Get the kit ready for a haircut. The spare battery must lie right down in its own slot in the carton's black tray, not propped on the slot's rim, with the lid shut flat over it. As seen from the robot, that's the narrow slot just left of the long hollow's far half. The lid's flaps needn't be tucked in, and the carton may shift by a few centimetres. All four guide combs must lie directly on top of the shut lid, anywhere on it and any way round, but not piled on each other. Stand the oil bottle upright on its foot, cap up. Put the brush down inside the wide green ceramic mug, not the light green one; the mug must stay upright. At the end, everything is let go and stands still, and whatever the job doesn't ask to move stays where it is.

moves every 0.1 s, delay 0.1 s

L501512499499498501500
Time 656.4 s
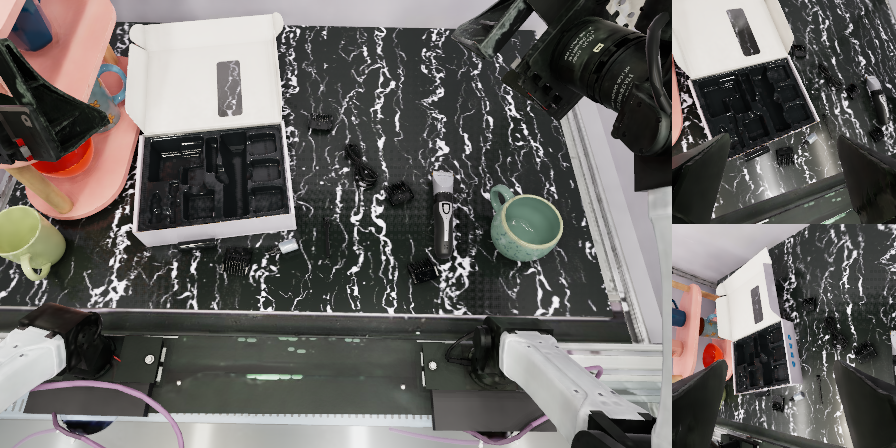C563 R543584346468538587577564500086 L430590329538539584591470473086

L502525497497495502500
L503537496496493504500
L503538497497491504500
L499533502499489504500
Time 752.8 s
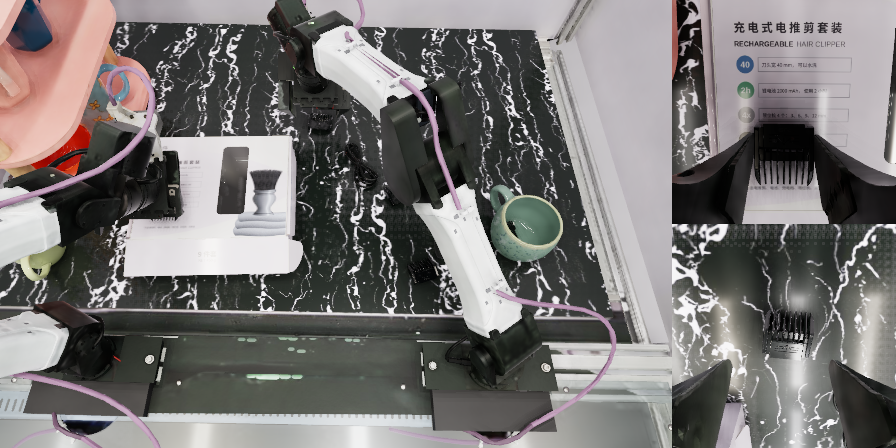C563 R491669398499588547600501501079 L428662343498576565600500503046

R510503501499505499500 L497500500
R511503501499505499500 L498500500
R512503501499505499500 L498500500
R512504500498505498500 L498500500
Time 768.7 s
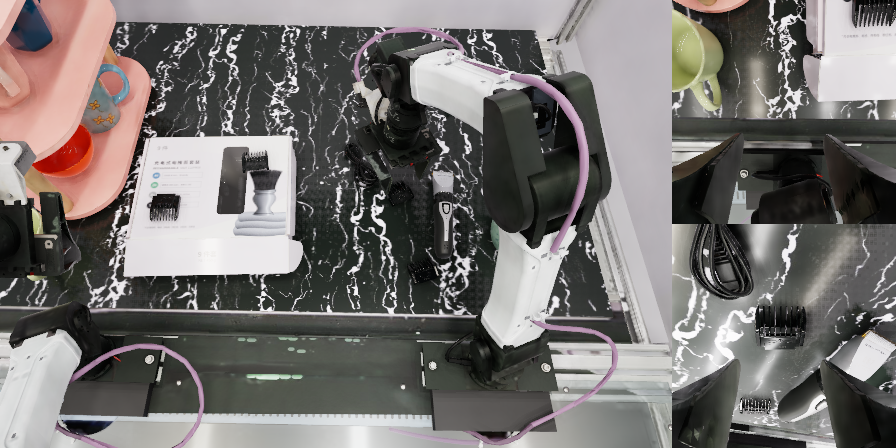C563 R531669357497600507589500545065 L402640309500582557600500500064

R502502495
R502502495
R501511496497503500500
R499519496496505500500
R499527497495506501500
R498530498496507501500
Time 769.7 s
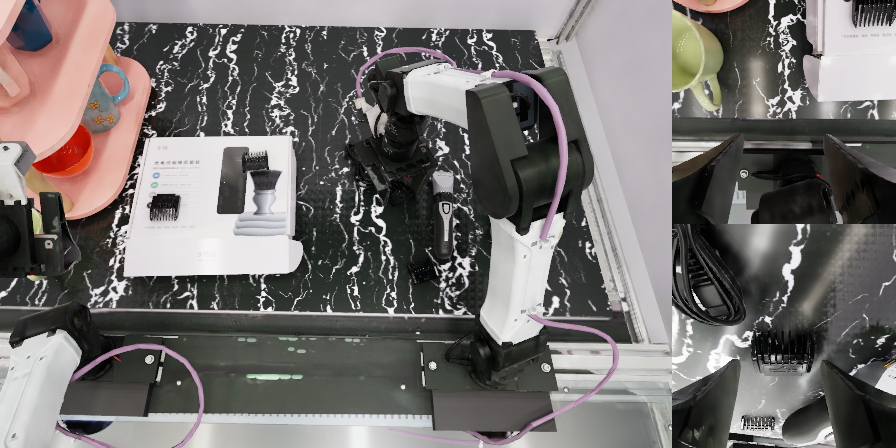C563 R531679356497600502591502542065 L402640309500582557600500500064

R499511500500503501500
R499512499499503501500
R499509499499503501500
R499506499499503501500
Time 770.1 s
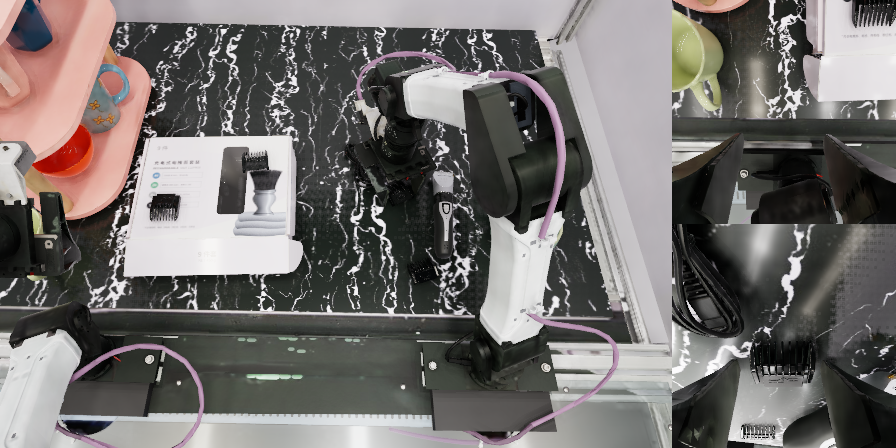C563 R531681356496600502591502542065 L402640309500582557600500500064

R499506499499503501460
R499506499499503501460
R498506498499503501460
R498506498499503501460
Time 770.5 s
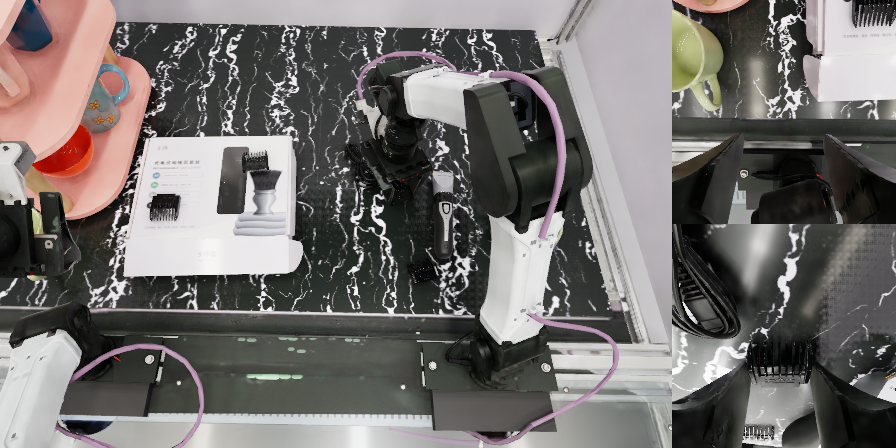C563 R531681357497600503591502541045 L402640309500582557600500500064

R498506498499503501460
R498506498499503501460
R493487501501502502490
R489468503503501503490
R479456500504500503490
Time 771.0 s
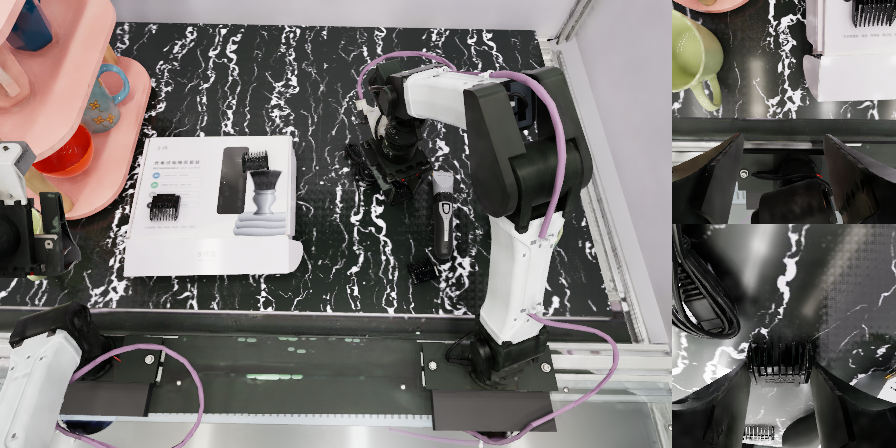C563 R531681357497600503591502541045 L402640309500582557600500500064

R470444499505499503490
R458444494505498503490
R453450490505497502490
R459462487503499501490
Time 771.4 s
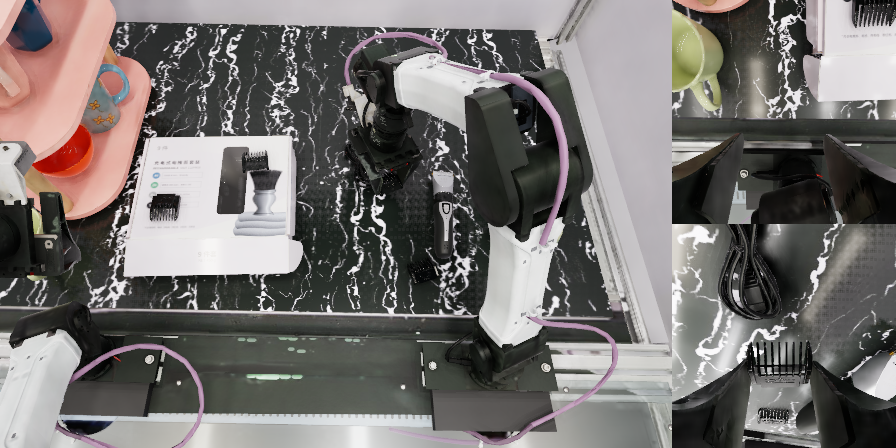C563 R523671357495600506590502543045 L402640309500582557600500500064

R461470485501499499490
R461473486
R461476488501500499490
R460480488501500498490
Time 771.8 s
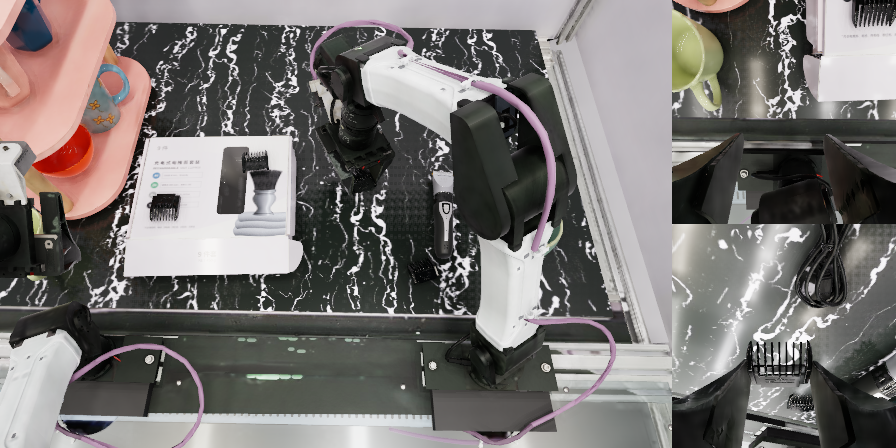C563 R509664353493600507588503547045 L402640309500582557600500500064

R462483486500500497490
R462481487501500497490
R461478487502499498490
R461476487503499499490
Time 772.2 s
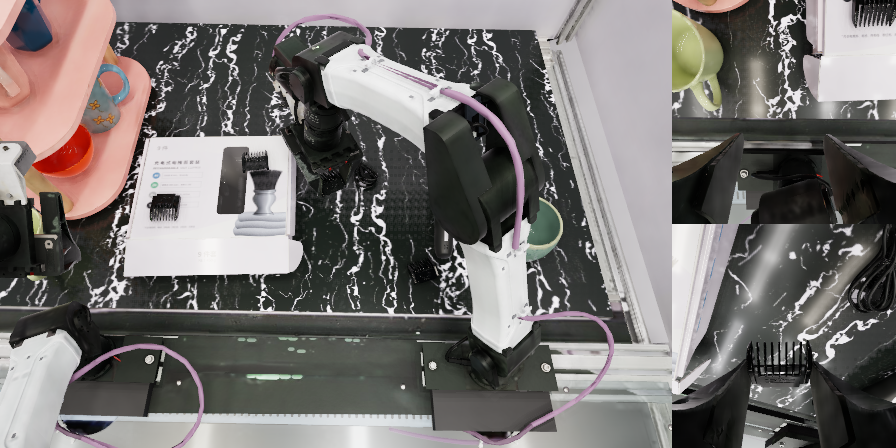C563 R496660350492599507587503550045 L402640309500582557600500500064

R462477487
R462478487502500498490
R462478487502500498490
R463479486502499497490
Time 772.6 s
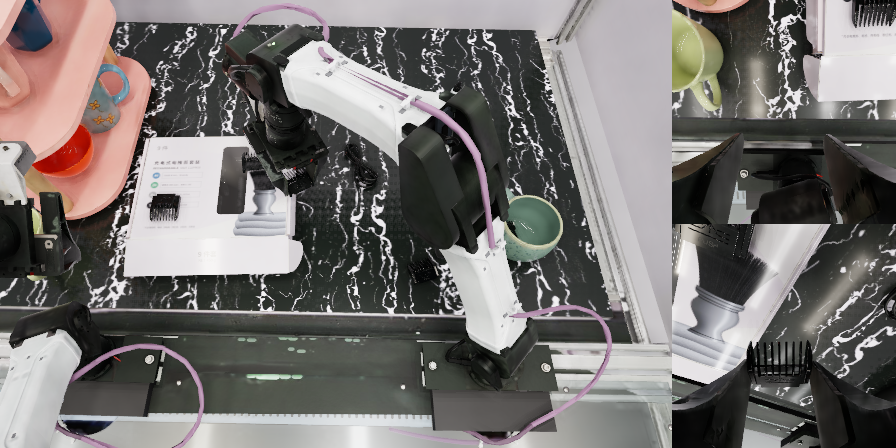C563 R482655347490599509585504553045 L402640309500582557600500500064

R464484484502499497490
R465490484502498497490
R479495486501500496490
R488505490501500496490
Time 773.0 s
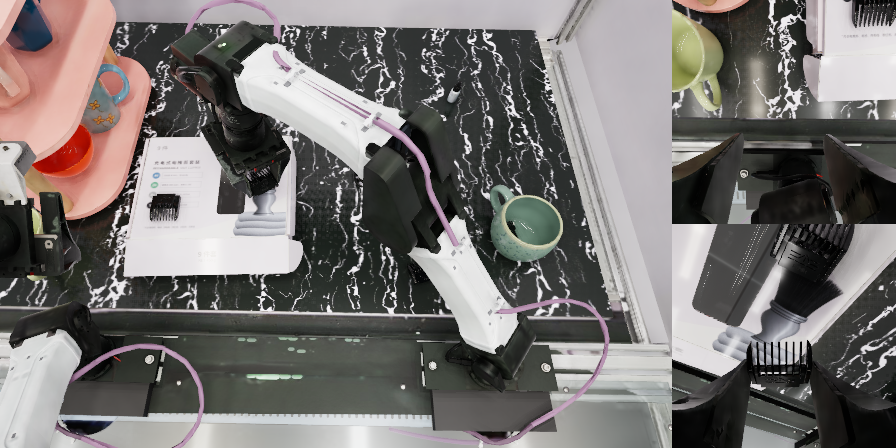C563 R468652344488599510583504556045 L402640309500582557600500500064

R496511493502501496490
R497514497503500498490
R496514497503500498490
R494511499504499500490
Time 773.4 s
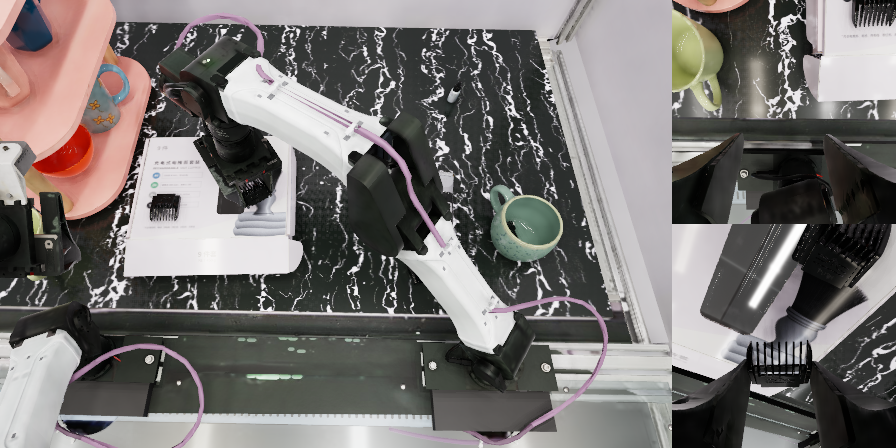C563 R467657342492599508583502556045 L402640309500582557600500500064

R492504502506499502490
R494505502505499502490
R496502502505499502490
R494498502506499503490
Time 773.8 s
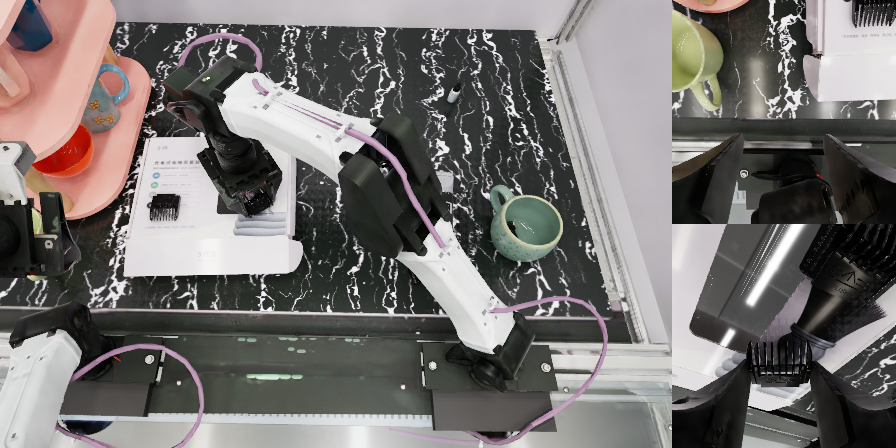C563 R466663341493599508582502557045 L402640309500582557600500500064

R494493502506499503490
R494495503505499503490
R494498503505499502490
R494498503504499502490
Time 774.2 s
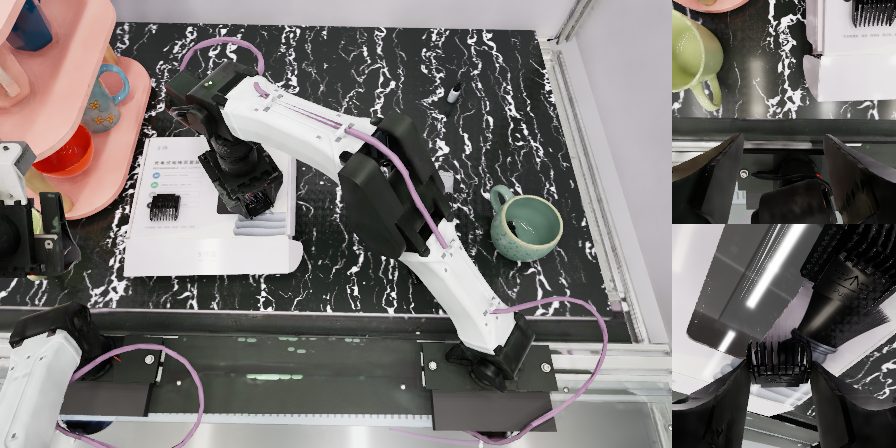C563 R466664341492599508582502557045 L402640309500582557600500500064

R494497503504499502490
R494497503504499502490
R494497503504499502490
R494497503504499502490
R494497503504499502490
R494497503504499502490
R494498503504499502490
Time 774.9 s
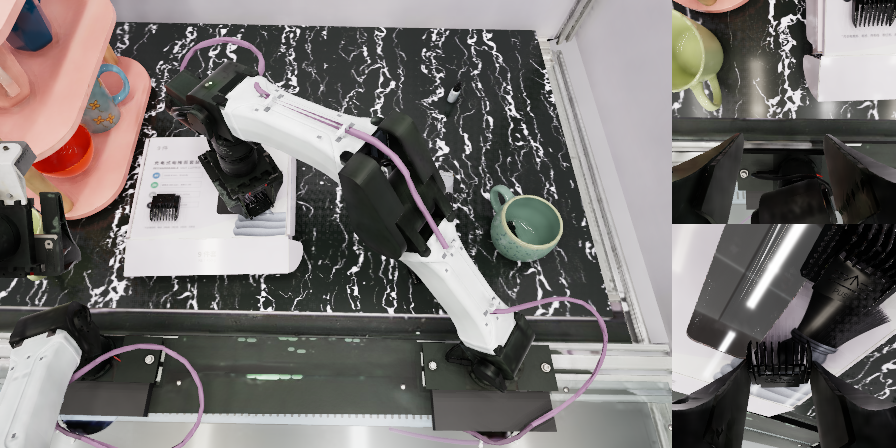C563 R466664341492599509582502557045 L402640309500582557600500500064

R494498503504499502490
R494498503503499502490
R494498503503499502490
R495498503503499502490
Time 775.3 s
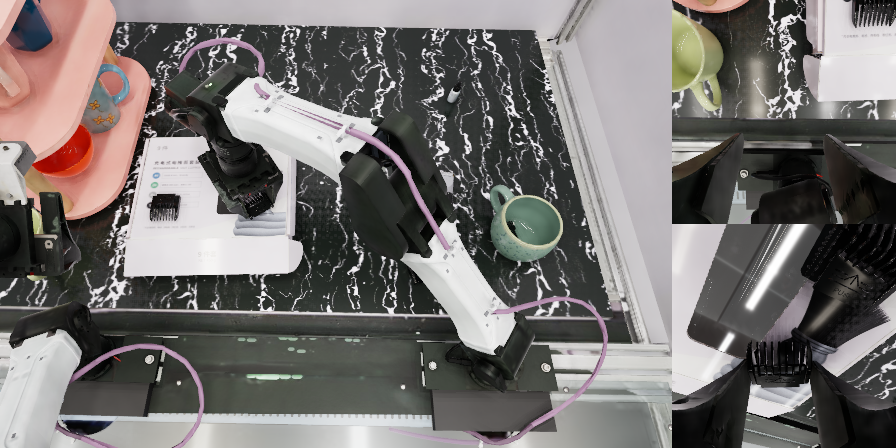C563 R466664341492599510582501557045 L402640309500582557600500500064

R494498503503499502490
R494498503503499502520
R494498503503499501520
R494498503503499501519
R499498504
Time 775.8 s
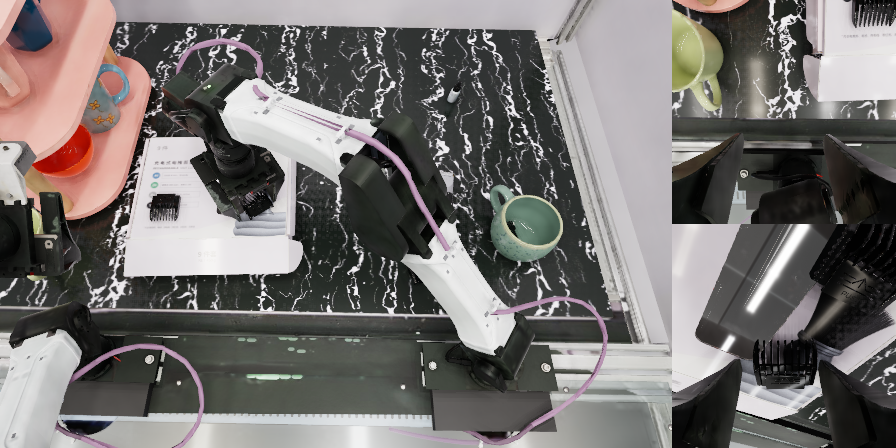C563 R465664341490599511582502558063 L402640309500582557600500500064

R501498504
R501498504
R502498504
R502488504500500499500
R502479503499500498500
R505460503500502498500
R511447499500504497500
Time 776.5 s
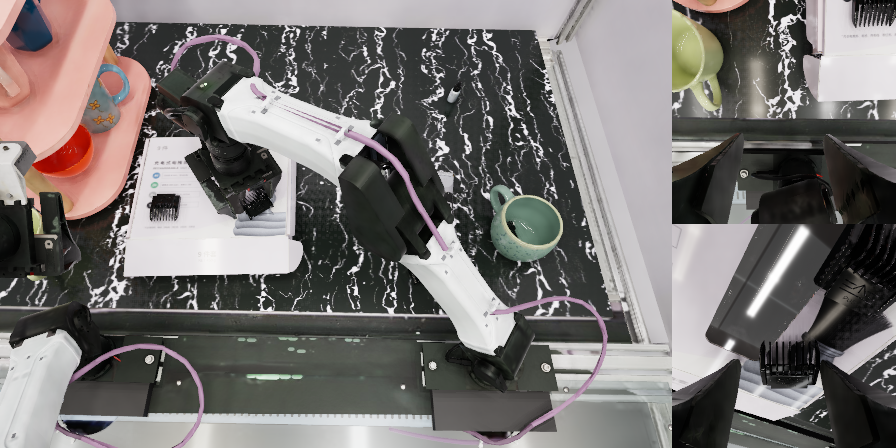C563 R463661342488598513581502558064 L402640309500582557600500500064

R533450492501507497500
R550458488502510497500
R563478482502512496505
R556478488506513502505
